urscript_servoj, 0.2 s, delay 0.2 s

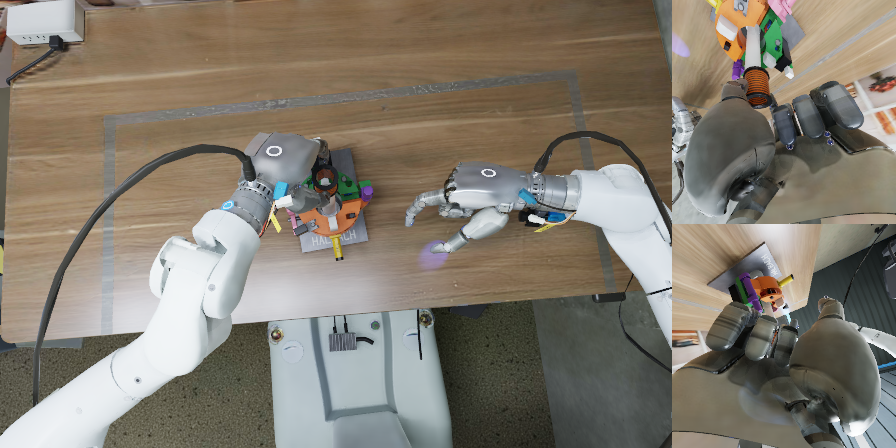R joints -37 -55 -28 -82 20 50 50, 423 -123 209, -39 62 -68, -80 -59 -7, 45, tips -59 -133 237, -57 -187 236, -27 -142 136, -6 -143 132, 16 -145 128. L joints 24 48 43 -132 34 39 -49, 522 31 230, -4 -26 -96, 100 -3 -4, 34, tips -50 147 227, -49 192 228, -21 153 128, -1 156 123, 20 157 118. Camera 347 29 888, 16 -2 -99, -11 -99 0
servoj([-0.6539, -0.9629, -0.4839, -1.4314, 0.3453, 0.8644, 0.8759]) # right
rq_move(135) # right
set_thumb([-0.059, -0.133, 0.237]) # right
set_index([-0.057, -0.187, 0.236]) # right
set_middle([-0.027, -0.142, 0.136]) # right
set_ring([-0.006, -0.143, 0.132]) # right
set_little([0.016, -0.145, 0.128]) # right
servoj([0.4121, 0.8391, 0.7455, -2.3024, 0.6018, 0.6827, -0.8577]) # left
rq_move(162) # left
set_thumb([-0.050, 0.147, 0.227]) # left
set_index([-0.049, 0.192, 0.228]) # left
set_middle([-0.021, 0.153, 0.128]) # left
set_ring([-0.001, 0.156, 0.123]) # left
set_little([0.020, 0.157, 0.118]) # left

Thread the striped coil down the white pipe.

rq_move(128) # right
servoj([0.4275, 0.8521, 0.7700, -2.3347, 0.6513, 0.6919, -0.8305]) # left
rq_move(198) # left
